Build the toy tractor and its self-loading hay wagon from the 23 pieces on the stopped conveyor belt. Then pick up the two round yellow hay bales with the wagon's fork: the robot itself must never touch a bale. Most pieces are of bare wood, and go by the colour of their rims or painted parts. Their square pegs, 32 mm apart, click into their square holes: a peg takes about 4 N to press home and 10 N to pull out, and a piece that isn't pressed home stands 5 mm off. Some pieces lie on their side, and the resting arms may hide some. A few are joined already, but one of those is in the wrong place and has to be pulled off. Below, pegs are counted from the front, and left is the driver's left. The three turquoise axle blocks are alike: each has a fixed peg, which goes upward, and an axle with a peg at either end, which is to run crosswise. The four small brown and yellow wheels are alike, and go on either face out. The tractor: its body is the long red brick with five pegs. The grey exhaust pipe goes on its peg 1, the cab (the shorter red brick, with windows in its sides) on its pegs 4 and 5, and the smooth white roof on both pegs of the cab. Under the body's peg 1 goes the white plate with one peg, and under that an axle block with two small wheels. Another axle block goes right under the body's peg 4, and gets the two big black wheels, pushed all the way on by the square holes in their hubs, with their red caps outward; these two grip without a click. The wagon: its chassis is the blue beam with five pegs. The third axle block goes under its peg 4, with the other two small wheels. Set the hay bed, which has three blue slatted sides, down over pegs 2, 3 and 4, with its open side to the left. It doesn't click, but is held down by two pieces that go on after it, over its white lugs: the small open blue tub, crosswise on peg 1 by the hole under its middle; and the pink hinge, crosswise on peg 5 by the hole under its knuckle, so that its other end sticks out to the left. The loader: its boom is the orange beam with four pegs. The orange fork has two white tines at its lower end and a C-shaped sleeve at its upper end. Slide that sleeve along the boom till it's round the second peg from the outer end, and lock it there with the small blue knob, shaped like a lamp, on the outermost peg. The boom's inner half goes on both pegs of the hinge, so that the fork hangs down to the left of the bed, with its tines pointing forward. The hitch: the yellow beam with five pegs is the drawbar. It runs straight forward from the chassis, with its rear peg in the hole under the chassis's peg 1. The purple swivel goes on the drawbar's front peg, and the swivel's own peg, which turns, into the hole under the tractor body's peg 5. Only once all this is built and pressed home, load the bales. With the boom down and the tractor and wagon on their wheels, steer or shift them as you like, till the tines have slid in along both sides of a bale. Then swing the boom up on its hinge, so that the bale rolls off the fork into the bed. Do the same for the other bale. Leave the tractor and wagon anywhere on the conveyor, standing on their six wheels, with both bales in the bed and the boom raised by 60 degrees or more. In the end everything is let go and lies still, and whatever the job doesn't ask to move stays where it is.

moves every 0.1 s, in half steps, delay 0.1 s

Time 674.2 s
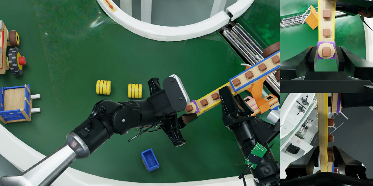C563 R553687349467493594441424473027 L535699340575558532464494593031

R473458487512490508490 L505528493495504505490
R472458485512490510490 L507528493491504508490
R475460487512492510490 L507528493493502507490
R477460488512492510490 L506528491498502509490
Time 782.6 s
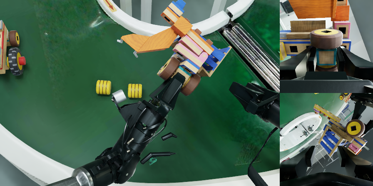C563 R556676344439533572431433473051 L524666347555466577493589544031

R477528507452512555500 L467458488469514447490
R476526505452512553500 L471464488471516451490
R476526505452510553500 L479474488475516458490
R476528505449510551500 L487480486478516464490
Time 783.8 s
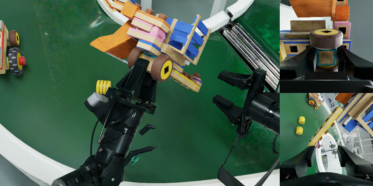C563 R545682346429530563510415552051 L509651345538461584547586519031

R473524495448506545500 L529518494500508510490
R473522495448504545500 L524516497500506508490
R474522495453504540500 L516512499499504506490
R476520493457502538500 L506508501
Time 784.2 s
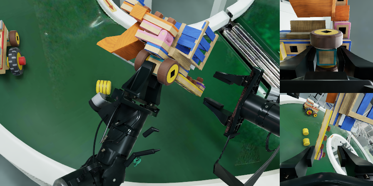C563 R542684347426529560534438571051 L513653345543463582544588517031

R480518492463500530500
R482518491467500527500
R484514491477498519500 L496500501
R485512489486496511500 L496500501
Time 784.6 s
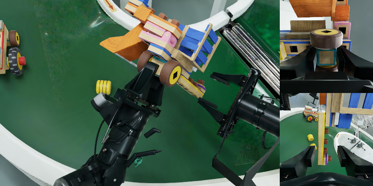C563 R540686347424528559546459579051 L514653344544464582543589516031

R489510488493494506500 L496500501
R492510489495494503500 L496500501
R492510489496494503500 L496498501
R492510489496494503500
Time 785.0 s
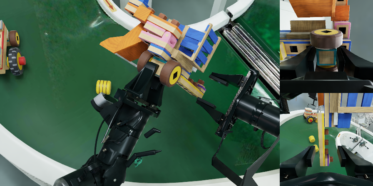C563 R539686347423528558548464580051 L514653344544464582543589516031

R494508491498494502500
R497506495
hold
hold
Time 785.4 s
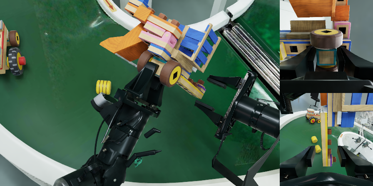C563 R538687346422528556546465582051 L514653344544464582543589516031

hold
hold
R484498510500502498500
R465496519502502498500
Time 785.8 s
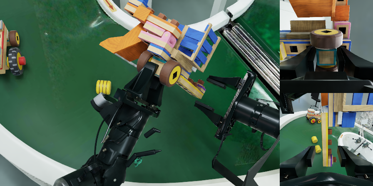C563 R538687346421527555545465582051 L513654344544464582543589516031

R459498527
R461498530
R469498529
R475496528
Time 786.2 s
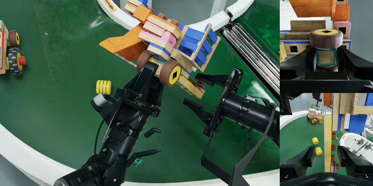C563 R531689349421529554544465583051 L513653345544464582543589516031

R486496523
R496498521500506500500
R501494516502506500500
R502488510
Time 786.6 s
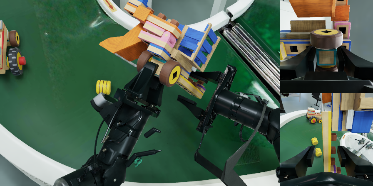C563 R529691351421529555545466583051 L513653345544464582543589516031

R499484506
R499484504
R501484504504504499460
R501484504504504499460
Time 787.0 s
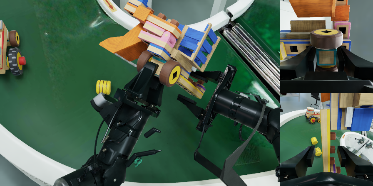C563 R529692352422529555545466582044 L513653345544464582543589516031

R501484504504502499465
R498486500502500502475
R500488500502502502475
R502492500500502500475 L502504502
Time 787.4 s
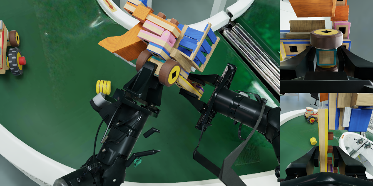C563 R528691353422529556546465582027 L513653344544463582544588517031

R502494500 L502504502
R502494500 L502504502
R500494500 L504504501
R500494500 L504504499
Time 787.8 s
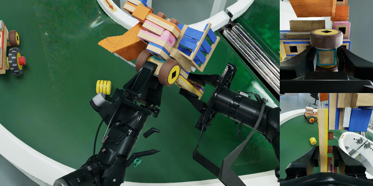C563 R528691353423529556546465582027 L513653344543463582544588517031

R500496500 L502504500
L502504502
L502504502
L502504502
R500498500500500502514 L502504500
R500498500500500502512 L502504500
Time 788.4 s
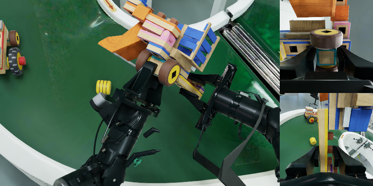C563 R529690353423529556546465581027 L513653344543463582544588517031

R500498500502500500509 L502504502
R500506500 L502504502
R500514502 L502504500
R500514502
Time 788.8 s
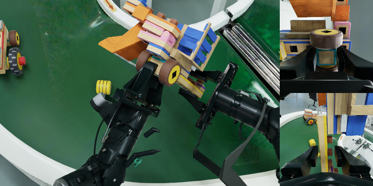C563 R529688353423527557548465581037 L513653344544463582544588516031

R498510500
R496506501
R496506501
R498506500
